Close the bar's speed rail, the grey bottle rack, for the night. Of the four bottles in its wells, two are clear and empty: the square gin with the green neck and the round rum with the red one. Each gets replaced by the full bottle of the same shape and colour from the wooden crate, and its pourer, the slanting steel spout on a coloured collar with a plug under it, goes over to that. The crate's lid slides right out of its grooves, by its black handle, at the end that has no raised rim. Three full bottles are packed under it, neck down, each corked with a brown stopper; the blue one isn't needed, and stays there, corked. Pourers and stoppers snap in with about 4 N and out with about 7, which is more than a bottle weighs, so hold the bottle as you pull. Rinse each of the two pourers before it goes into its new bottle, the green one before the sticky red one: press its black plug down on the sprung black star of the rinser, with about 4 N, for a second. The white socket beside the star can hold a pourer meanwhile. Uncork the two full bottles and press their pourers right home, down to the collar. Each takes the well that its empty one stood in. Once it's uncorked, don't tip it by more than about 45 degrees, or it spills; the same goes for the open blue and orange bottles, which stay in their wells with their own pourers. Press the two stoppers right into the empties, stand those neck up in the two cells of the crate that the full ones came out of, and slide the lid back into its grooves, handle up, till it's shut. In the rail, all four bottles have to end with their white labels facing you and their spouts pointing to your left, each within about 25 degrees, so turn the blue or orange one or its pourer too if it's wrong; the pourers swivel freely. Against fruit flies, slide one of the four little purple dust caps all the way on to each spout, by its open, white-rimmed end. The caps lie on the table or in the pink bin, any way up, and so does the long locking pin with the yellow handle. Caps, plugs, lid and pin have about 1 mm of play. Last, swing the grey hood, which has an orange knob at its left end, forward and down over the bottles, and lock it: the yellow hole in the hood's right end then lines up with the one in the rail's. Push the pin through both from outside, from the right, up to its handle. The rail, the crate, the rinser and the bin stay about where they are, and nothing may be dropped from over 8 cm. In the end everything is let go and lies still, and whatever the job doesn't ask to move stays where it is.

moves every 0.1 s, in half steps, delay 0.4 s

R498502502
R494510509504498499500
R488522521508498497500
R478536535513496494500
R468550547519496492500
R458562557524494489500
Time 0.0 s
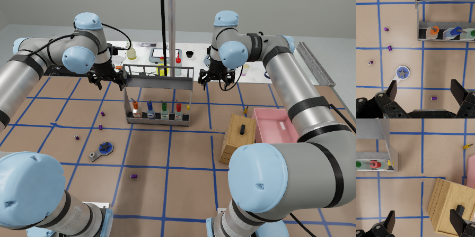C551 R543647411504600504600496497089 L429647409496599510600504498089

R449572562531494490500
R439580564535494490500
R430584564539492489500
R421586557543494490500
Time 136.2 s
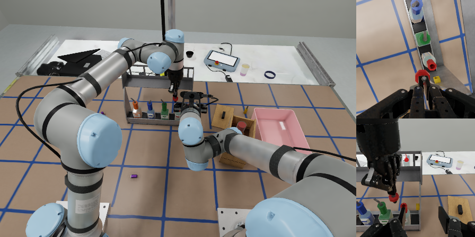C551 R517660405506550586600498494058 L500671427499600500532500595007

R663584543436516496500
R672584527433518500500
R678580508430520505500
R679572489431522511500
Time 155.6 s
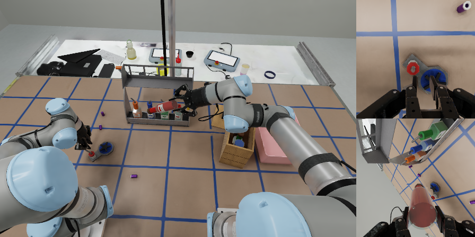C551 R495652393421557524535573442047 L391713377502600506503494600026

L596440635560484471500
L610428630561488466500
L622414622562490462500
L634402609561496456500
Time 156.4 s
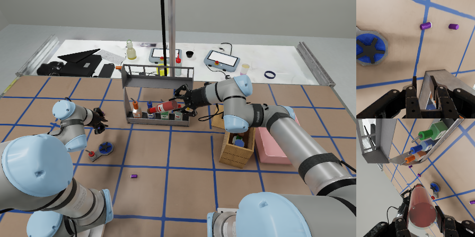C551 R495652393421557524535573442047 L407703405514588546486456589026

L667370502551522446500
L667372477547526447500
L663378456543530449500
L657386436538534452500
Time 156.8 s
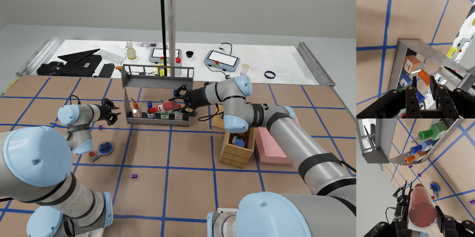C551 R495652393421557524535573442047 L427688417532566568474437573026

L648398420535536457500
L637410405530538462500
L625422397526538465500
L611434394523538469500
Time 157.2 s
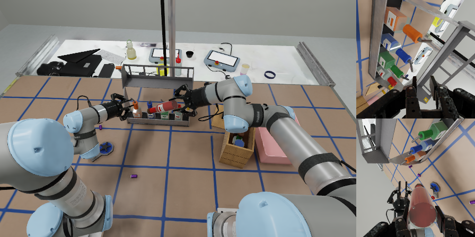C551 R495652393421557524535573442047 L447673416551542575466430562026

L597446397520534474500
L582456403516532479500
L567466414511528484500
L552476429510522488500
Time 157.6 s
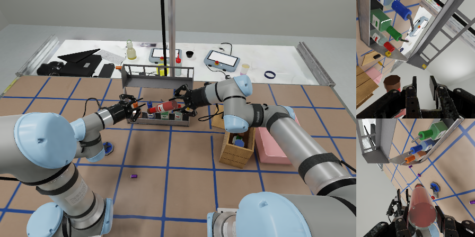C551 R495652393421557524535573442047 L462662408566524572463428558026

L537484448506516491500
L524492467503510495500
L515496481502506498500
L508498490
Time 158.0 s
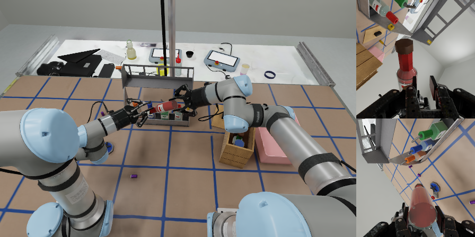C551 R495652393421557524535573442047 L474656396577510563463427558026

L503500495
hold
hold
hold
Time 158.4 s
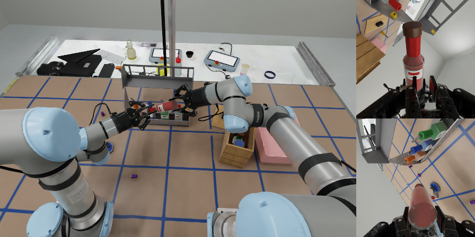C551 R495652393421557524535573442047 L478654390581506558464427558026

hold
hold
L500512502500500500540
L500524502500500500540
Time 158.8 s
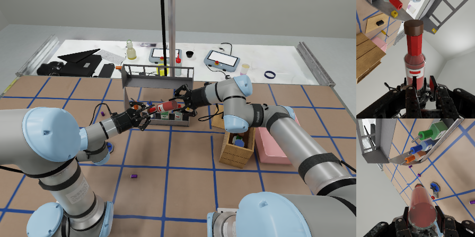C551 R495652393421557524535573442047 L478654390582506557465427558026

L500524502500500500540
L507526505500500500540
L512526508500500500530
L512522508500500500514
L517516513
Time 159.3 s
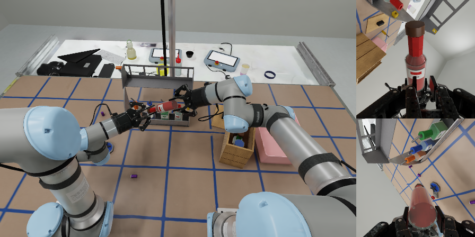C551 R495652393421557524535573442047 L478654390582506557465427558026

L519510515
L521506516
L519504515
L519502515
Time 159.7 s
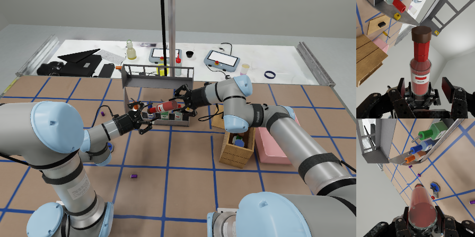C551 R495652393421557524535573442047 L479658390582506557465427558065

L519502513
L517502513
L517502513
L517502513
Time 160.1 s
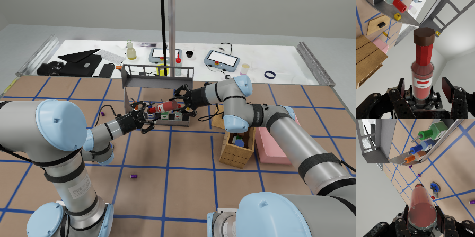C551 R495652393421557524535573442047 L482659392582506557465427558065

L512500510
L512500510
L510500508
L510500508
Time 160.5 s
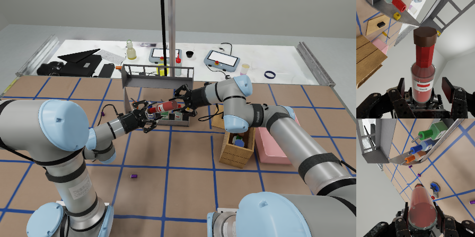C551 R495652393421557524535573442047 L484659393582506557465427558065

L510500508
L510500508
L509500506
L509500506
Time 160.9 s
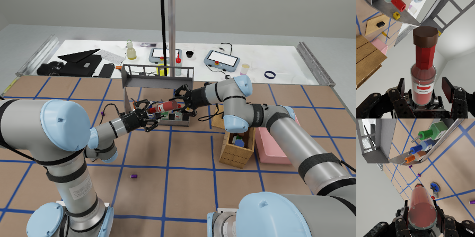C551 R495652393421557524535573442047 L485659394582506557465427558065

L509500506
L507502507
L507502507
L505502505
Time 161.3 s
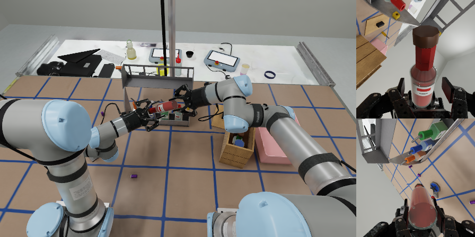C551 R495652393421557524535573442047 L486659395582506557465427558065

L507500505
L507500505
L507500505
L505500505
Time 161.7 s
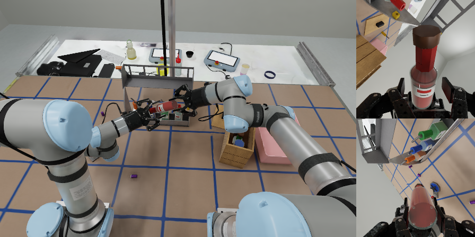C551 R495652393421557524535573442047 L487659396582506557465427558065

L505500505
L505500505
L505500503
L503500504
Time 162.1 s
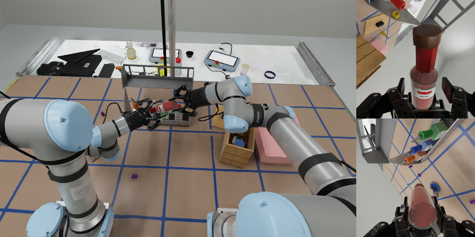C551 R495652393421557524535573442047 L488659396582506557465427558065

L502500502500500500460
L502500502500500500460
L502500502500500500460
hold
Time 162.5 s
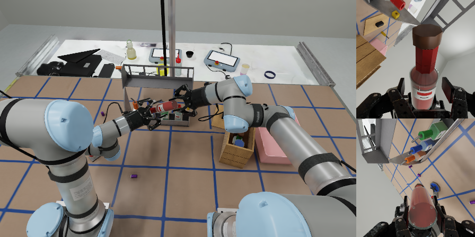C551 R495652393421557524535573442047 L488659396582506557465427558065

L500500502500500500460
L500500500500500500460
L500500500500500500460
L500500500500500500460
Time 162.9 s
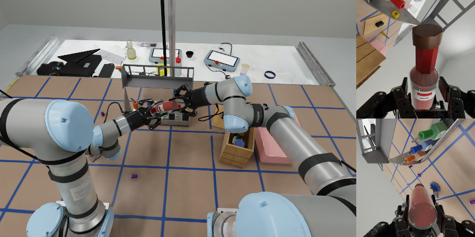C551 R495652393421557524535573442047 L488659397582506557465427558055

hold
R500500500500500500518
R500500500500500500518
R500500500500500500518
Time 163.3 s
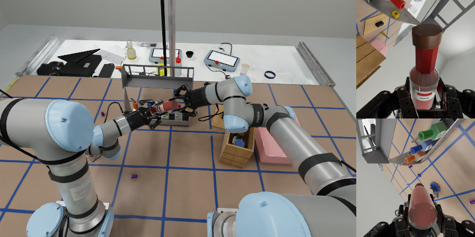C551 R495652393421557524535573442047 L489659397582506557465427558046

R500500500500500500518
R500500500500500500517
hold
R509492496
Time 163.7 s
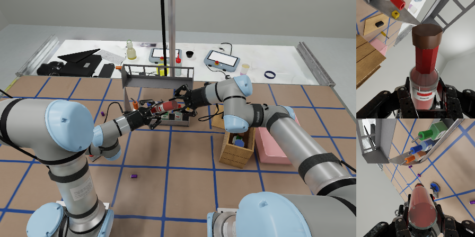C551 R495652393421557524535573442047 L489659397582506557465427558046

R519486494
R519486494
R525480493 L500506500507502505490
R529478493 L498510500512504512490
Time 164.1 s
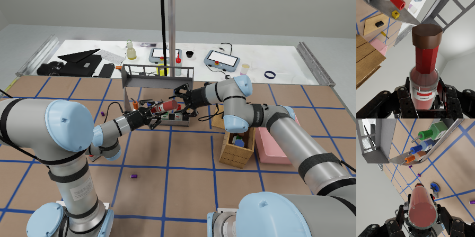C551 R495652393421557524535573441064 L489659397582506557465427558046

R525482493 L498510500512504512490
R527478493501500496500 L498516500520508521490
R529476493499500492500 L498522500525510526490
R531472494497500482500 L498528498532512533490
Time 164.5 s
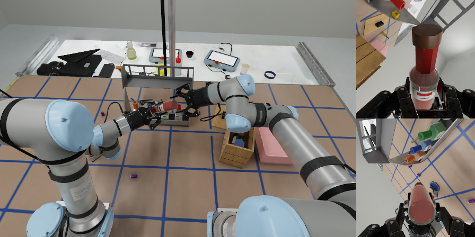C551 R497651392421557523535573441064 L489660397582506557465426558046

R534468496493500475500 L498534498539514537490
R534466498490502465500 L498536498542514541490
R532464496488502459500 L498538498545516543490
R524470498485502452500 L498538498545516543490
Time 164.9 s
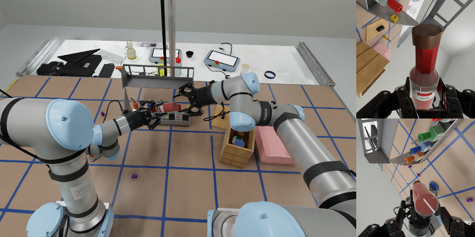C551 R500648391422558523536572441064 L488661397583508555473420553046

R518478499484502446500 L498538498545516545490
R505494503482502446482 L498536498545516545490
R493508505484502448482 L498536498545516545490
R483518507486502456482 L497536496545516545490
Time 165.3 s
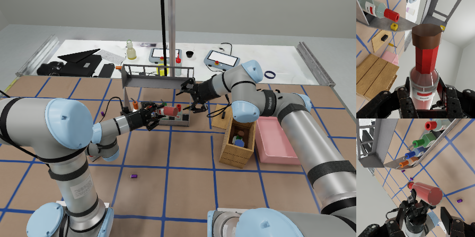C551 R504644391430568521545565439064 L488666397584513552490409539046

R477526506489500461490 L495538497545516545490
R473532507490500469493 L496538499547516544490
R471534507491500473500 L496538499547516544490
R469536508492500477500 L498538498547516544490
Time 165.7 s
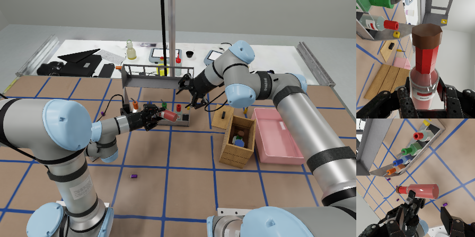C551 R505643391447583516557549434059 L488670397585519549510403521046

R469536508494500479500 L498536498545516545490
R477528506495500483500 L498528498535512534490
R477528506495502485500 L498528498535512534490
R475530507495502483500 L498528498535512534490
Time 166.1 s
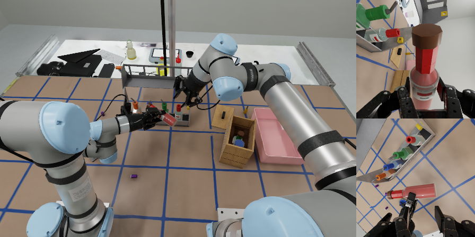C551 R502646391459591512563538432046 L487675397584526548528404502046

R481524506495502487500 L500522498527510527490
R477526506495500487500 L498524498530510529490
R477528506495500485500 L498526498532512533490
R481524506496500489500 L498522498527510525490
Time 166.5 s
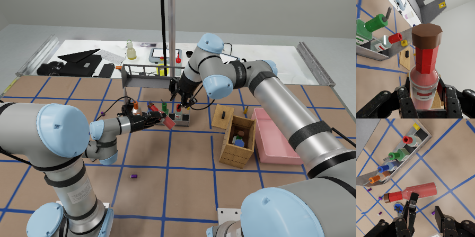C551 R499650392466593510565532431046 L487678397582531548542410486046

R478526504495500487500 L498524498530510529490
R476528504495500485500 L498526498534512532490
R480522504495500487500 L500522498527510527490
R477526506495500487500 L498526498530510531490
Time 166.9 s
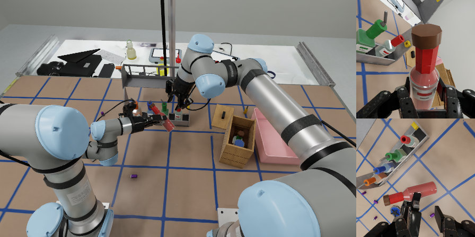C551 R496653393472596509567526430046 L487682397580535549553420471046

R477528506495500485500 L498528498532512533490
R481524506496500489500 L498524498527510527490
R479526506495500487500 L498524498530510529490
R479526506495500487500 L498526498530510529490
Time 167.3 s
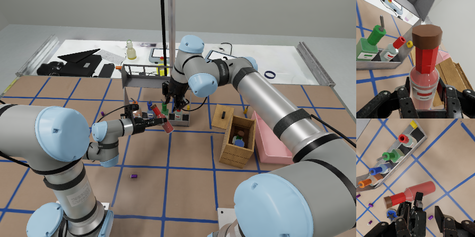C551 R494656393478597507568521430046 L487685397578538550560432459046

R480522504497502486500 L498524498527510525490
R480524504497502486500 L498524498527510527490
R480522504498502488500 L498524498527510525490
R481522506496500489500 L500522498527508525490
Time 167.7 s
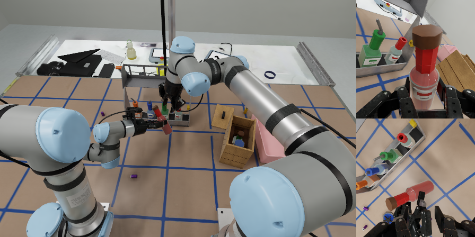C551 R491659394483598505569516430046 L486688397575541552566445449046

R485518505496500491500 L500518498522508522490
R485518505496500491500 L500518500520506521490
R487518505496500491500 L500516500520506519490
R486516503498500490500 L498516500518506519490
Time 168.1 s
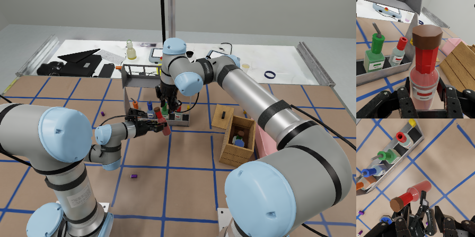C551 R489662394488599504570511429046 L486691397572543554569459440046

R486516503499500492500 L498514498517506517490
R488514502499500492500 L498514498515506516490
R490512502499500494500 L500512498513504514490
R492512503 L500510498512504512490
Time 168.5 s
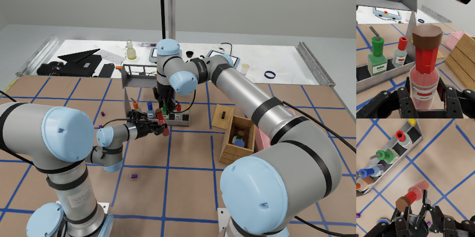C551 R487664395492600502570507429046 L486693397570545556570471435046

R492510503497500494500 L500510498510504510490
R492510503 L500508498510504508490
R492510503 L500508500510504508490
R492508501499500496500 L500508500508502509490
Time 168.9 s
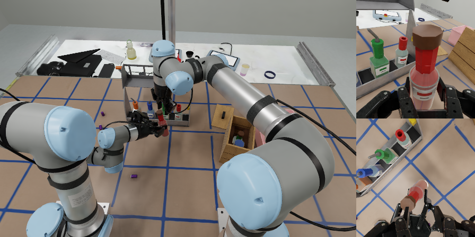C551 R486665395495600502570505429046 L486694397568546557571480432046

R494508501499500496500 L500506500507502507490
R494508501 L500506498507502507490
R494508501499500496500 L500506498507502507490
R494508503 L500506498507502507490
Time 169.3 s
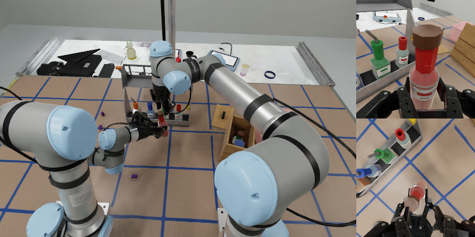C551 R485666395497600501570503429046 L486695397567546558570485430046

R494508503499500496500 L500506498505502507490
R496506503 L500506498507502507490
R498504500 L500506500508504509490
L498508500508504509490
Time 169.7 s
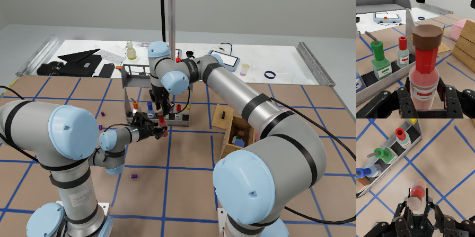C551 R484667395498600501570502429046 L486696397566546559570490429046

L498508500510504508490
L498508500510504508490
L500506498507502507490
L500504498505502505490
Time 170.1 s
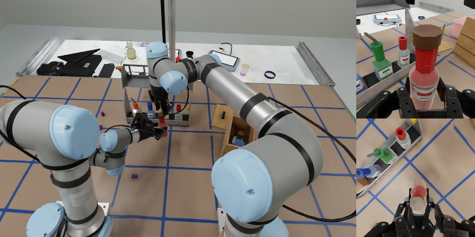C551 R483668396499600500570501429046 L486697397565546560570494428046

hold
hold
hold
hold
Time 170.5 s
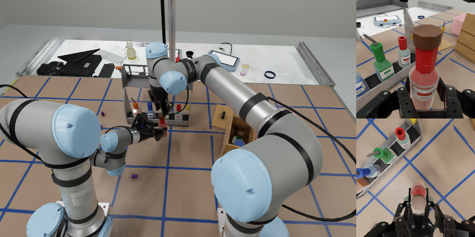C551 R483668396500600500570500429046 L486697397565546561569499427046

R501512504498502500500
R501522506
R501534508
R501542508
